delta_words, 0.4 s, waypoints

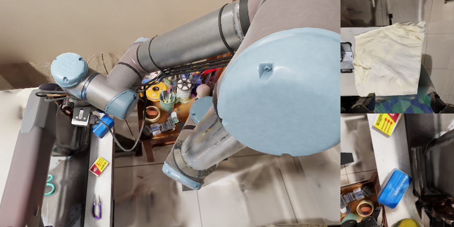R -264 667 379, -13 97 20, -99 -14 6, 65. L -200 351 -346, -46 89 -6, 8 -3 -100, 87. Camera 765, -1 87 49, 100 1 0

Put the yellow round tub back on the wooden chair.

R right 26 up 32 away 80 tipnear 12 cw 35 open 1
